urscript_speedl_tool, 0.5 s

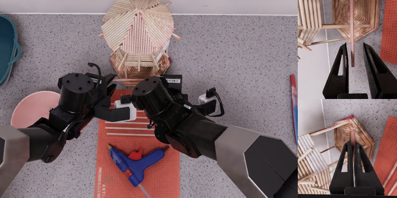R 63 775 284, 7 65 76, 0 76 -65, 3. L -75 779 283, 41 60 69, -1 76 -65, 24. Camera 857, 2 95 30, 100 -2 0

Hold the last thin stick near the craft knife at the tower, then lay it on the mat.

speedl(in_tool([0.001, 0.002, -0.001, -0.01, 0.01, 0.00]), a=5) # right
rq_move(255) # right
speedl(in_tool([0.000, -0.002, 0.001, 0.00, -0.01, 0.00]), a=5) # left
rq_move(255) # left
